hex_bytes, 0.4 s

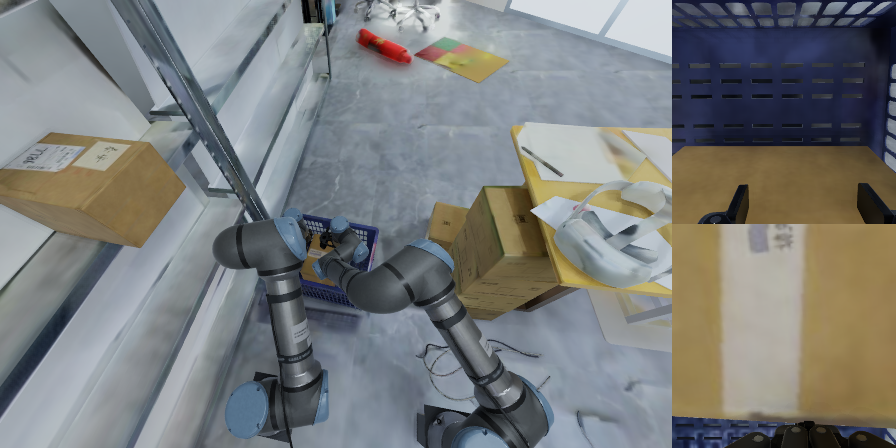R -67 1174 563, -2 100 1, 27 0 96, 0. L -244 1174 611, 4 100 -1, 27 0 96, 75. Camera 1328, -7 84 54, 100 8 0

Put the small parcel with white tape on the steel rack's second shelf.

87F7AB3A176D81E7CFFFE81979139E76D7D17D9259
